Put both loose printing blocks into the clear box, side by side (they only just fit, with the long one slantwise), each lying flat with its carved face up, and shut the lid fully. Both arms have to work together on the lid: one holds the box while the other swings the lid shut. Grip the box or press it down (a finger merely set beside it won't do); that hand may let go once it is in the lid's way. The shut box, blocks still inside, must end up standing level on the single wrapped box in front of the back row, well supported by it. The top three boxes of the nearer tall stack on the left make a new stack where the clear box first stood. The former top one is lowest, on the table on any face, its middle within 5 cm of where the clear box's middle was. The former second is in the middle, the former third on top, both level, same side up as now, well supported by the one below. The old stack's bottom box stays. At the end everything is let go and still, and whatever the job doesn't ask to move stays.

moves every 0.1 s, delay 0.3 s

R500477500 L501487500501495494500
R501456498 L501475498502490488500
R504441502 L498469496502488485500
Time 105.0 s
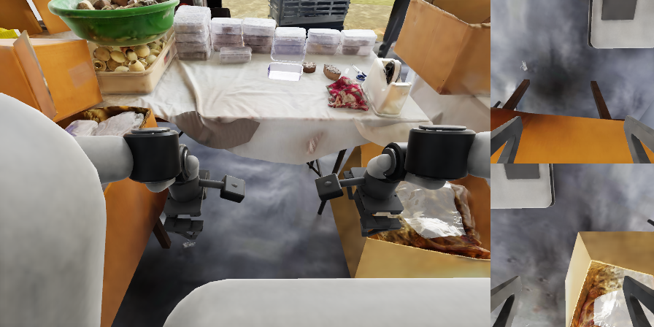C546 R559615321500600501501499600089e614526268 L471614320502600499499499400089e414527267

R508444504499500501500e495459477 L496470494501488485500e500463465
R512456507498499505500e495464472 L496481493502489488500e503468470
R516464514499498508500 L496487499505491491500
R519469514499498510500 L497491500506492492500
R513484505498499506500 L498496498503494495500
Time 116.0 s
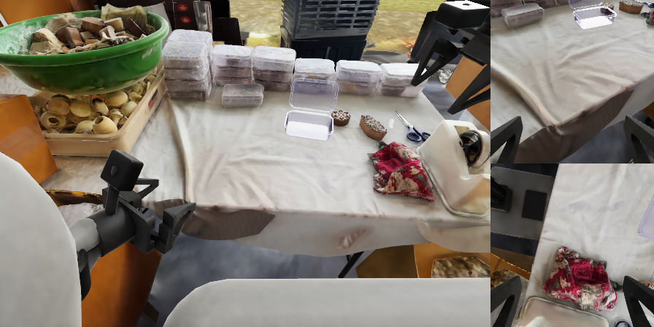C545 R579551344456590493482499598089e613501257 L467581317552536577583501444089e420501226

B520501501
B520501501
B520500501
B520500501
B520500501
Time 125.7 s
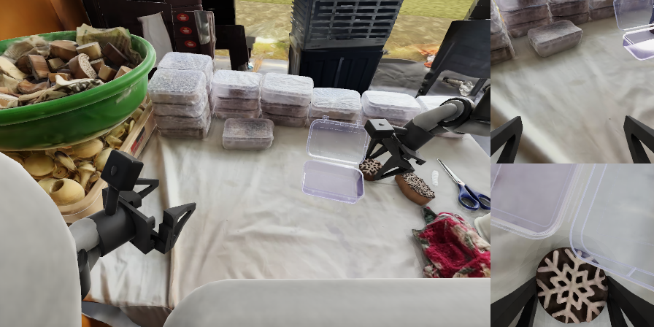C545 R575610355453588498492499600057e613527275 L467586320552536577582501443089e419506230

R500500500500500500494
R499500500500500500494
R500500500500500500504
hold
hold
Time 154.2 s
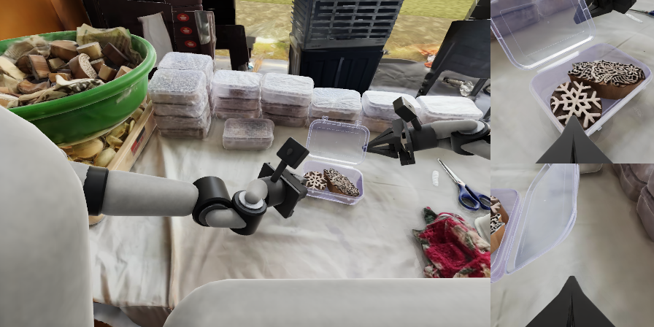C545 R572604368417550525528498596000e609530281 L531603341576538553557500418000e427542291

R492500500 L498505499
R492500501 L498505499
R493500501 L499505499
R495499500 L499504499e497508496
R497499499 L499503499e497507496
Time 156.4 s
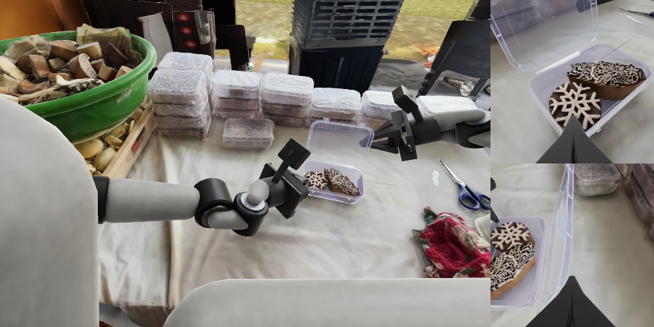C545 R565594361417550523526499596000e610521274 L532603341576537553557500418000e426547289

R496499475 L498503499
R494502476 L499503499
R491504477 L499503499
R490507479 L499503499e497509495
R490510480 L499503499e496511494
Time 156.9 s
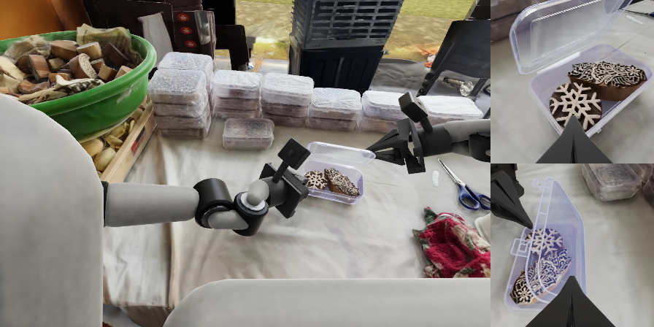C545 R561592348417550524527500596000e612515265 L532603341576537554557500418000e425550288

R495507488 L499497498
R498503494 L499490499
R500502498 L488490493
R499502497 L478493487500498499500
R499503496 L482504500500491499500e487526476
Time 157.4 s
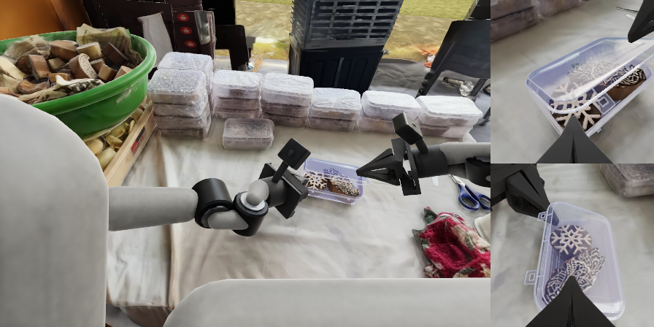C545 R557596340417551524527499596000e613514261 L532603341576538553557501418000e423552286

R499503496 L492508518502486498500e497579464
R500502498 L500511513500488497500
R499505496 L504516503497492497500e511555477
R499507495 L507511507498494497500
R498508494 L506501516502495497500
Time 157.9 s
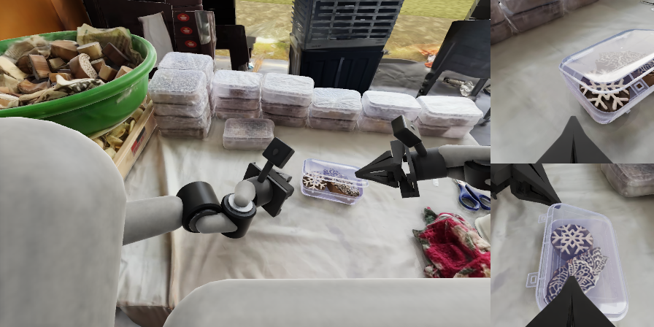C545 R556596339417551524527499596000e613514261 L523603344569539561565504424000e419559278

R498506496 L504498514503496498500
R498506497 L503496507502498498500
R498507497 L502494505
R499508497 L501494504
R499506498 L501494504
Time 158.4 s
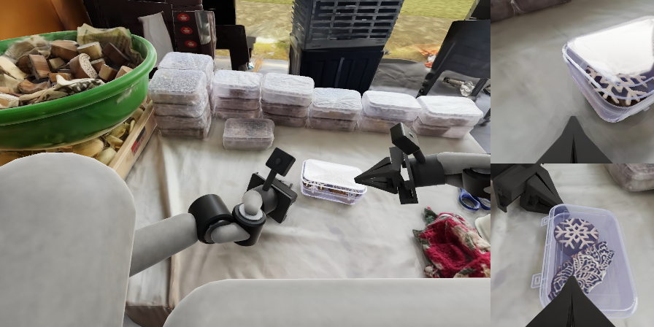C545 R556599337418551525528498596000e613515262 L525611345564540565571499430000e423577271

R500505499 L501494504e504510494
R501505500 L501494504e504512493
R501506500 L503496500
R501506500 L504495499
R501507500 L502496501
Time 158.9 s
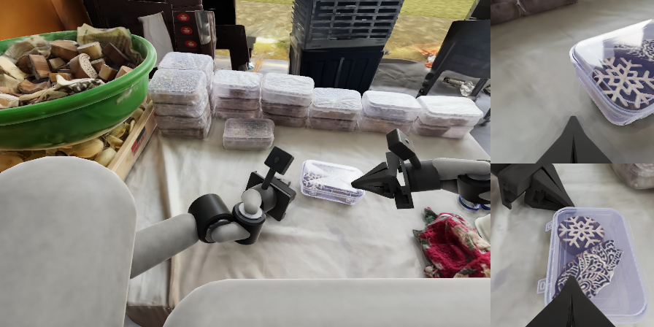C545 R555602336417550525528499596000e613517263 L523611347563540567573501432000e424578270

R501506500 L501497501
R502505499 L500498501e502506496
R502505498 Le502506496
R502505498
R502505499
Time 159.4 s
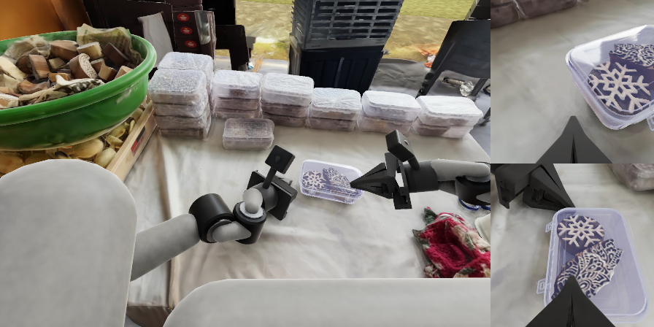C545 R554602337416549525527498596000e613518264 L525610347564539567572500431000e425580269

R502505499
R502505498
R502505498
R502505499
R502505498
R511498498500500498514 L503498501
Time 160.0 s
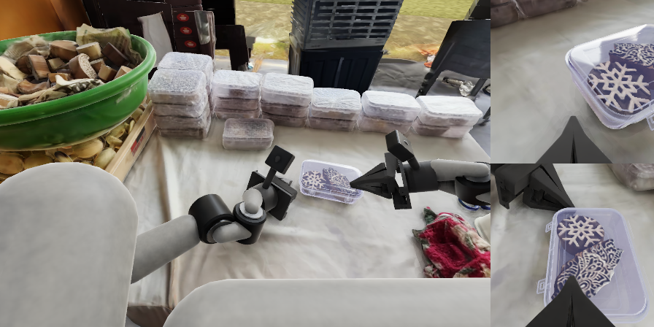C545 R554602337416549525527498596000e613517263 L524611347564539567572500431000e425581268

R519491498501500497509 L507496502
R531496500503500493537 L505496502
R538503504505501490529
R533506504505500491518 Le503508494
R512510505504500496500 Le504510492
R496514506
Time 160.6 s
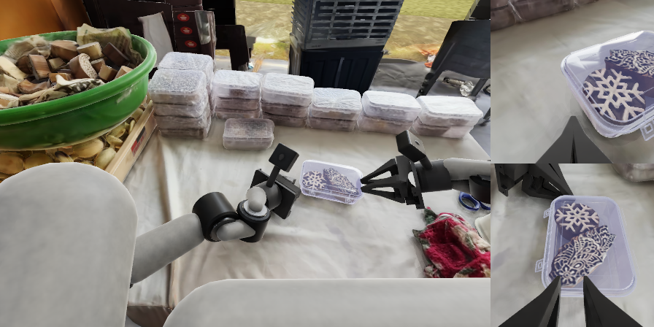C545 R562603336420554526527494596027e613516261 L527609347564538566572499431000e426583269

R489517503 L501502498
R490511502
R492503504 L503501498
R491499505 L506500498e510514493
R492498504 L505500499e510515491
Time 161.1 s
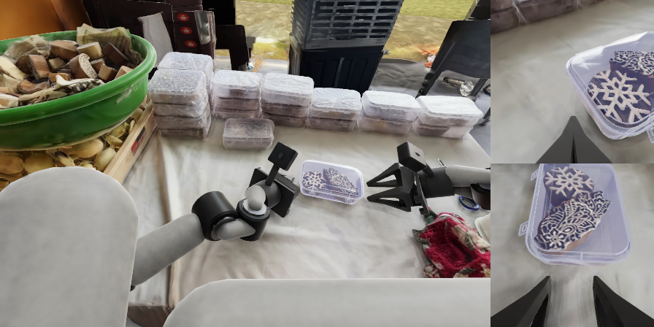C545 R566609338424558528527489596036e613518263 L526609348563538567573500431000e427585267

R493497504 L506500498
R494496504 L505500499
R494495504 L505498500
R494496503 L502499500e508511493
R492495503 L504499499e510513491
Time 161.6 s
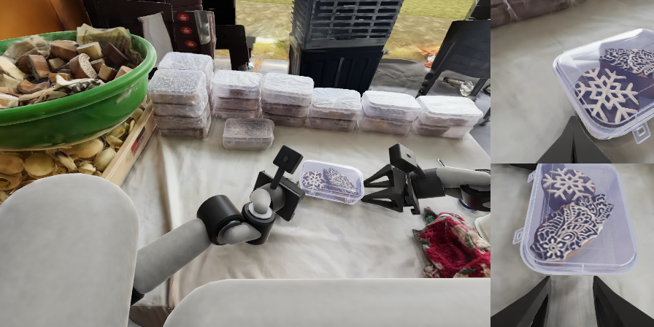C545 R563611339424558528527489596036e613519265 L529610346564539566572499431000e430589265

R490494503 L507500497
R489493503 L507499498
R487493502 L507499497
R488494501 L506499496e509509493
R488494501500498502500 L506499495e508509493
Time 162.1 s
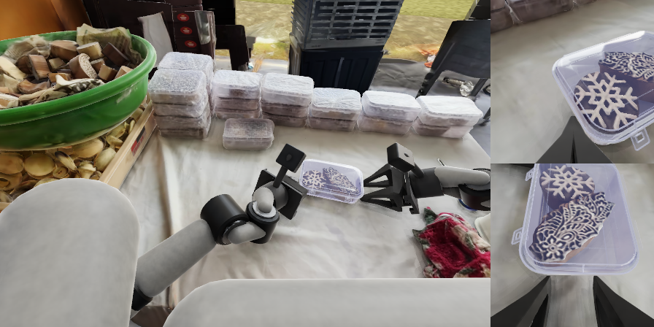C545 R563611339425559529528489595036e613519265 L529610347562539568573501432000e433591264

R500500500500500500500 L500500500500500500500 B500500500
R500500500 L500500500500500500500
hold
hold
hold
